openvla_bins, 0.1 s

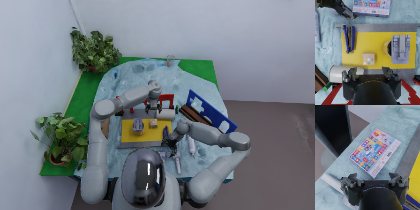R 54 348 1371, -41 72 56, -60 -68 43, 97. L -29 67 1390, 0 55 83, -100 4 -3, 77. Camera 1397, 1 -55 -84

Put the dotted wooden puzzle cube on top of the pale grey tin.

128 127 128 128 128 127 244 128 128 128 128 128 128 198
